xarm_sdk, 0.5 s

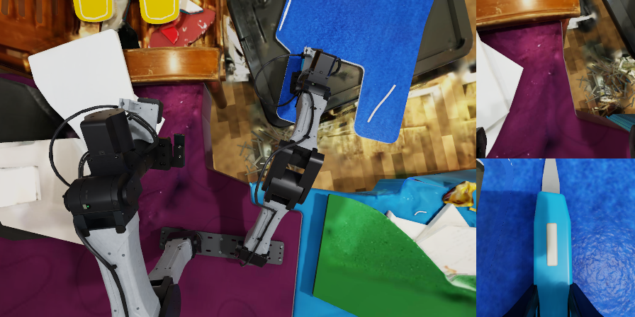R 558 -207 -3, 49 1 -87, 2 -100 0, 22. L 282 138 317, 48 1 -88, 1 -100 -1, 98. Camera 215 -71 916, 7 5 -100, 11 -99 -5
right.set_servo_cartesian([558.0, -207.1, -3.0, 179.8, -29.1, 1.5])
right.set_gripper_position(190)
left.set_servo_cartesian([282.5, 137.8, 317.1, -179.6, -28.5, 0.2])
left.set_gripper_position(850)

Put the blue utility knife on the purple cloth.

right.set_servo_cartesian([539.9, -195.6, 40.1, 180.1, -28.6, 4.4])
right.set_gripper_position(97)
